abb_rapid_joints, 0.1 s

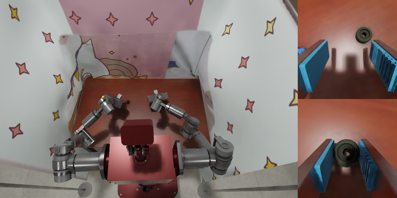R joints 151 -103 22 50 27 -73 -129, 547 -94 29, 49 6 -87, 16 -99 2, 27. L joints -116 -85 139 -101 -12 86 -23, 502 170 63, 44 -25 -86, -50 -86 -1, 48. Camera -135 -44 1257, 48 0 -88, -3 -100 -2
T_ROB_R: MoveAbsJ [150.6,-103.5,21.6,50.3,26.8,-72.7,-128.8], vmax, fine, tool0;
T_ROB_R: g_MoveTo 27.0;
T_ROB_L: MoveAbsJ [-116.0,-85.1,139.3,-101.1,-11.6,85.7,-23.0], vmax, fine, tool0;
T_ROB_L: g_MoveTo 48.2;

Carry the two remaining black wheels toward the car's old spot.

T_ROB_R: MoveAbsJ [151.1,-105.5,21.5,52.0,27.0,-74.6,-128.7], vmax, fine, tool0;
T_ROB_R: g_MoveTo 15.1;
T_ROB_L: g_MoveTo 47.1;
